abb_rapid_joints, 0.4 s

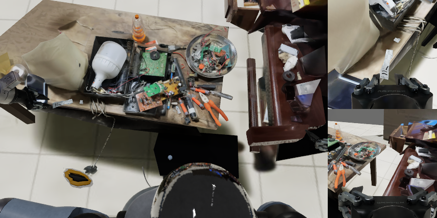R joints -131 52 111 121 53 -33 -49, 297 -472 229, 78 26 -57, 33 -94 2, 103. L joints 147 14 -102 -67 -34 7 67, 484 504 55, 19 -36 -91, -90 -44 -2, 34. Camera 44 48 1061, 36 -1 -93, -4 -100 0
T_ROB_R: MoveAbsJ [-131.2,52.2,110.8,121.2,52.6,-32.9,-49.0], vmax, fine, tool0;
T_ROB_R: g_MoveTo 103.4;
T_ROB_L: MoveAbsJ [147.5,13.7,-102.0,-67.2,-34.5,7.5,67.2], vmax, fine, tool0;
T_ROB_L: g_MoveTo 33.5;

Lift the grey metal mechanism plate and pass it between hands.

T_ROB_L: MoveAbsJ [149.3,19.9,-101.1,-61.0,-32.8,5.3,69.1], vmax, fine, tool0;
T_ROB_L: g_MoveTo 33.4;
